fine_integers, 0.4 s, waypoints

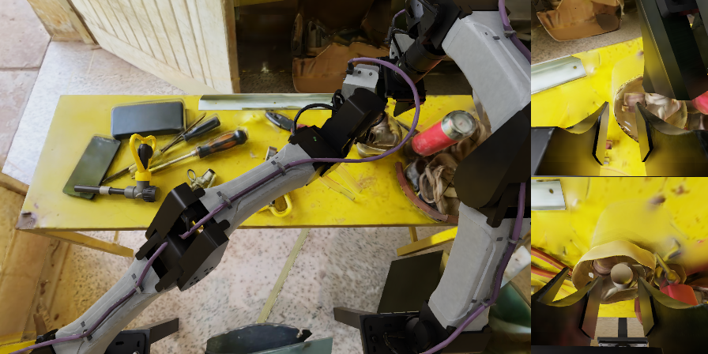R 469 -318 87, 20 0 -98, -5 -100 -1, 46. L 455 -252 73, 75 -53 -39, -46 -85 26, 34. Camera 96 -5 613, 38 -4 -92, -5 -100 3
46860,-31796,8717,-31179,755,-3178,4625,45474,-25151,7275,22568,-3728,13616,3351

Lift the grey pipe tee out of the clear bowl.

47566,-31346,6135,-30877,922,-3243,4652,46239,-24213,3550,23437,-3917,13400,3412
